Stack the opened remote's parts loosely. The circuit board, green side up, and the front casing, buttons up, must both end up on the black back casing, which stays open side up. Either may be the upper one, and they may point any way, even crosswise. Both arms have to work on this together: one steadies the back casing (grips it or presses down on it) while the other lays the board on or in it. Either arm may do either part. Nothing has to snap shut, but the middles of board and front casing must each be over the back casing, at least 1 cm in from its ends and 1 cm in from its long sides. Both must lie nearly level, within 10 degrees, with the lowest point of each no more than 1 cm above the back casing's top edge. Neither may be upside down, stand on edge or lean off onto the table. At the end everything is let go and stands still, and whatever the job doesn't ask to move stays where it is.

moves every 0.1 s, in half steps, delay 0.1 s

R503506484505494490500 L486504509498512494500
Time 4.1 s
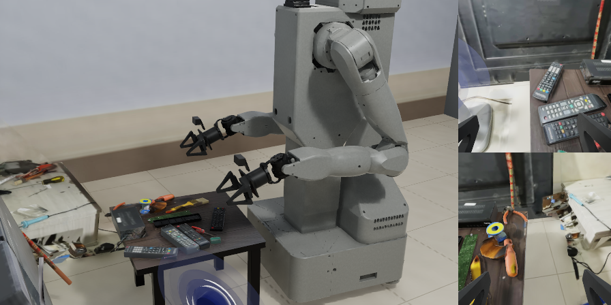C520 R454679752413538468465500594089e604664803 L494676634413536467464499593089e641665695

R505518473512486479500 L471508514494522489500
R506518449516476467489 L456510519488534485489
R497506472512484481489 L465502508488526489489
R495504468516482478494 L458504512487532486494
R507522447519476464492 L446514523487540481494
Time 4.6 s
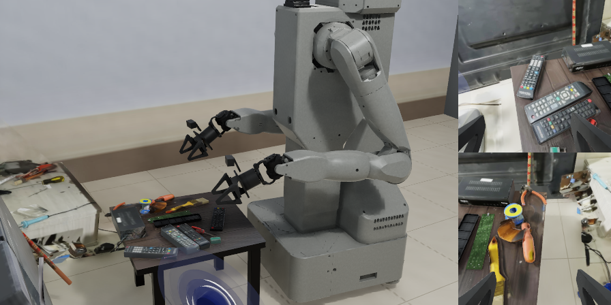C520 R456682744426555462454500589077e596667805 L488679639411542482482505598078e639667682

R515536438526470453492 L434524535485552475494
R491510461517480475495e240438733 L451502504487532486500e453498389
R502534451526484466489e216430701 L450500502485534486493e443490384
R523560418532480451489e180422663 L443510518485544482493
R537582386530490452484e222452583 L436522535485552475489
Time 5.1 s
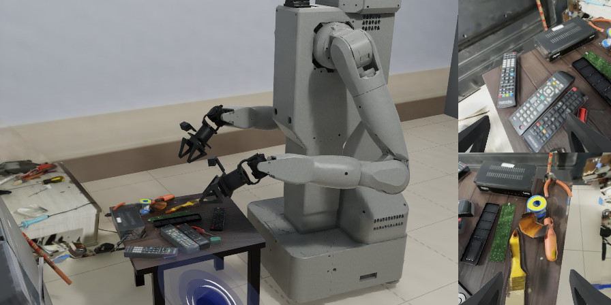C520 R457682731441567455444506583060e573668819 L477683647417556509518512597067e628666655

R533594381532506457491e271480511 L427512515481552477493e385464356
R531612386532518464488e328498462 L420508513479556476489e366454358
R535628380528526469494e383514420 L417514522478562474493e348444364
R524632403524522477500e413512426 L412522528477570470489e326436374
R506622432516514486500e436508442 L404526529476576466493e302426384
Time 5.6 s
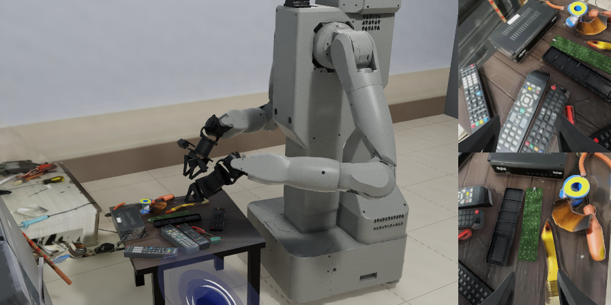C520 R462695711452579463449509585041e549667821 L466688655433568529551514585049e610661634

R488588466509508495500e458502470 L396526529472584463489e276418397
R475550500504504501500 L388528530471590459493e252408412
R476520517 L387528528469590458489e246406431
R493514511 L395524521469586460493e259408445
R496506508 L395524519469588458500e252404462
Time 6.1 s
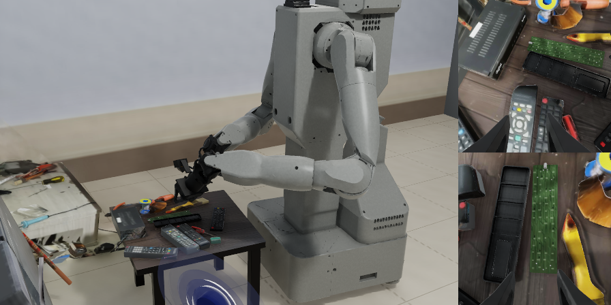C520 R461710703455583469453507588041e541668814 L456692662451576542574511566031e590656625

R498506507 L402518510470580462500e269406474
R498506507 L403536512471578464500e273414498
R496506508 L405556514469576464500e279422521
R498504507e488496508 L419562505473562471500e313436528
R499504504e488494508 L434566499477548476500e350450532
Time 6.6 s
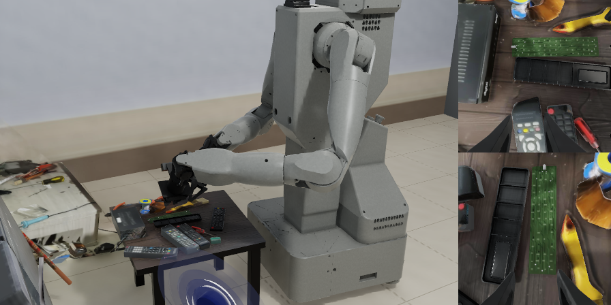C520 R461710703454583469453507588041e541668814 L447699667474584548591505541029e569650623

R498502505 L447546495481534483500e388462526
L461522492487520492500e430474518
L473494496494506500500
L489486499
hold
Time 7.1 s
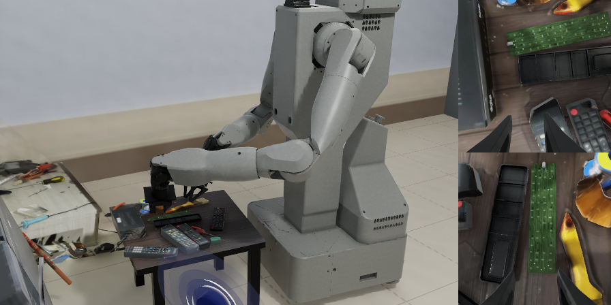C520 R461711704454583469453506588041e539667815 L440705667490590543597500523029e552644627

L501502497
L501502497
hold
hold
hold
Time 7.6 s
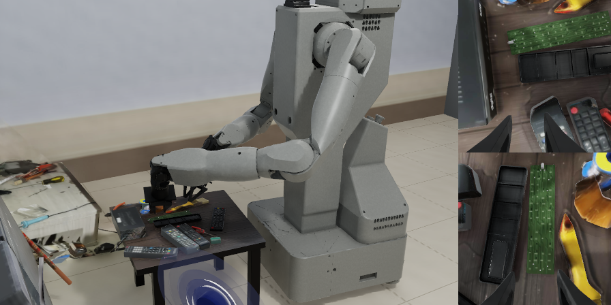C520 R461710704454583469453506588041e539667815 L440705667490590543597500523029e552644627

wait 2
R496516499
R491530499
R489544499502502499500
R489546498
R490540495
R494530489
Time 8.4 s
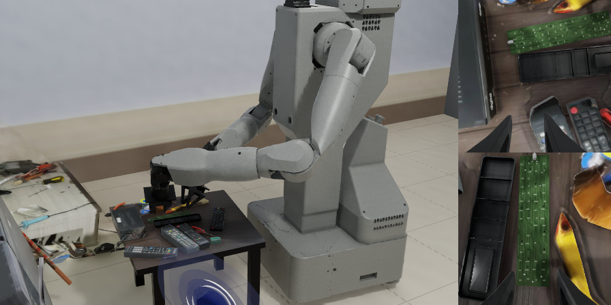C520 R458718705454584471454505589041e538667814 L440705667490590543597500523029e552644627

R497518491
R499510490
R501506491
R502504493
R502502493498500501522
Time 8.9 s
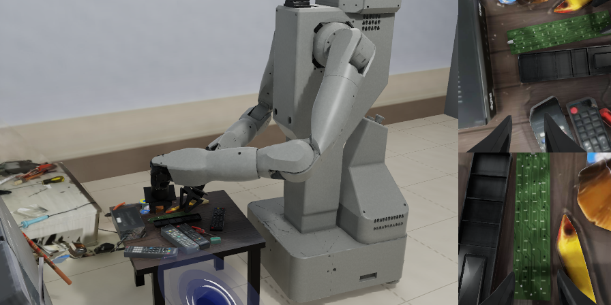C520 R457722704454584471454505589041e537667813 L440705667490590543597500523029e552644627

R504500492498500501522
R504502494500498500513
R504502494
R504502494
R503500497
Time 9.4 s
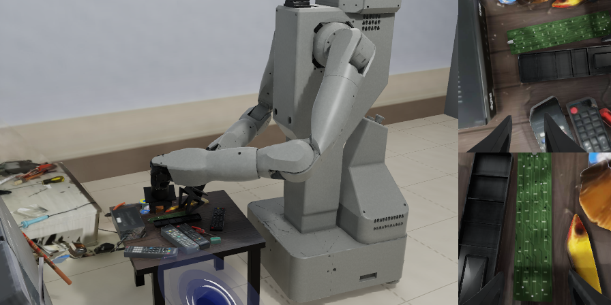C520 R457722704453583471454506589061e537667813 L440705667490590543597500523029e552644627

R501500497499500498488
R501500497499500498488
R501500497500500500493
hold
hold
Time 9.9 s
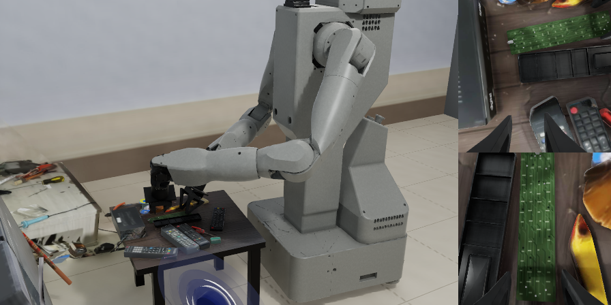C520 R457723703453583470454506589048e537667812 L440705667490590543597500523029e552644627

hold
R498504501
R498508501
R497510499
R497510497
R499508496
R502508499
R502508499500500500482
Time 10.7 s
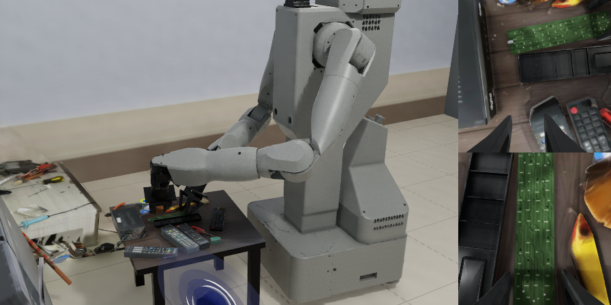C520 R457724703453584471454506589048e537667812 L440705667490590543597500523029e552644627

R501506502499500498482
R503506501499500498490
R501506504500500500493
R501506504500500500493
R501506504500500500493
R503486501
R500468500
R503452501
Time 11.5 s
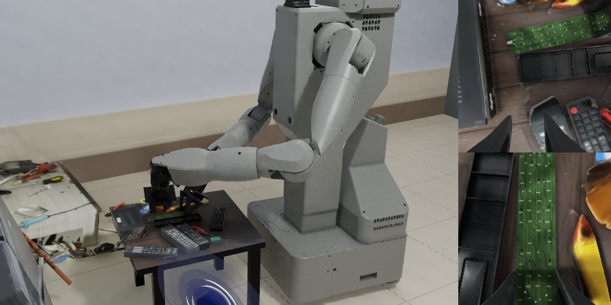C520 R457724703454583470454506589038e537667812 L440705667490590543597500523029e552644627

R503442501
R502462506
R504488505
R504500505
R502502506
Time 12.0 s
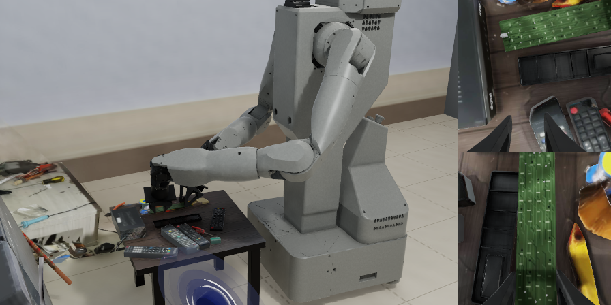C520 R457715702453583469454507588038e537667813 L440705667490590543597500523029e552644627

R502502506
R501500504
hold
hold
hold
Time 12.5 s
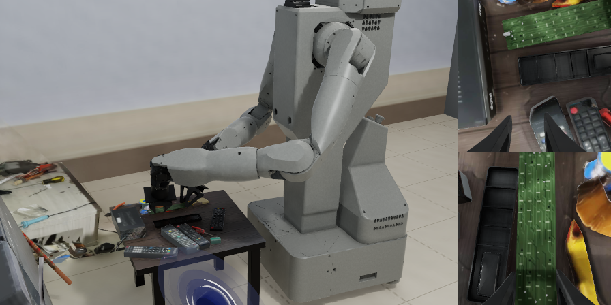C520 R457715703453583469454507588038e538667813 L440705667490590543597500523029e551644627

hold
R516500499 L495514516500498500487
R532500495 L488526534500498500487
R547500488499502498490 L482546559502496499482
R554502479 L479558581502498499490
R546500463499506498490 L485564568502500499491
R540496450499510496490e548524441 L491562548
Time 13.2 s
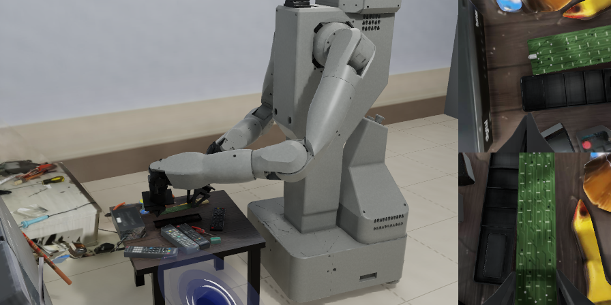C520 R464716703453584472455505589038e541668814 L437712674488590542596500527000e549647633

R529496443497512497490e551524426 L495546521
R529500443496512495490 L496536501
R519510464499506496490 L501522497
R507518483 L504516499
R497518497e526506483 L503514497
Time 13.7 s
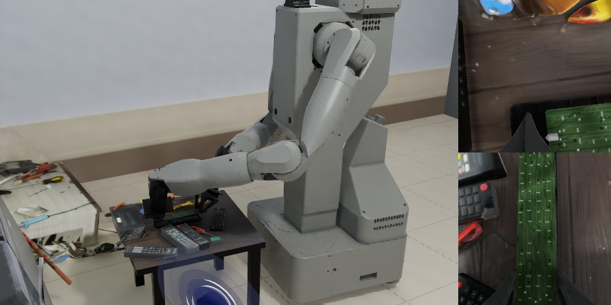C520 R472717692454585475462506592038e551673800 L436722680489589544597499526000e546649640

R494518502e530506481 L503514497
R503514497 L503514497
R516514486 L503512497
R508506491 L503512497
R502502495e511502490 L503512497
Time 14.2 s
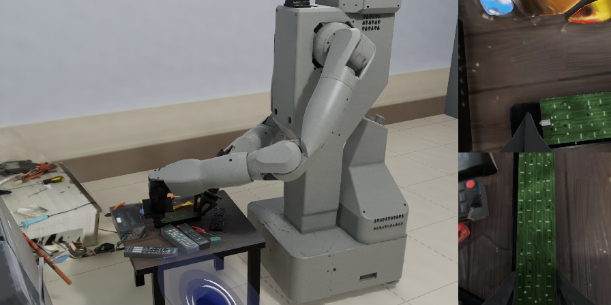C520 R470720693453585476462505592038e554673798 L436722680489589544597499525000e546649640

R501500496e511502490 L503512497
R504500494 L503510497
R504500494 L503510497
R502500495 L503512497
L503512497
R501500496 L503510497
